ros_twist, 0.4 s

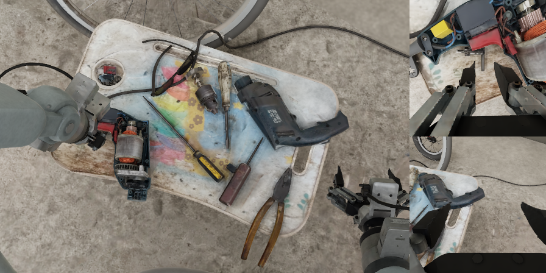R 421 -205 178, 81 14 -57, 17 -99 0, 92. L 389 341 36, 15 -5 -99, -32 -95 0, 25. Camera 115 31 1223, 27 7 -96, 24 -97 0

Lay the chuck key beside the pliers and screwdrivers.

right_twist: {linear: {x: 0.000, y: 0.000, z: 0.000}, angular: {x: 0.00, y: 0.00, z: 0.00}}
right_gripper: {position: 0.092}
left_twist: {linear: {x: 0.001, y: 0.000, z: -0.048}, angular: {x: 0.00, y: 0.00, z: 0.00}}
left_gripper: {position: 0.021}
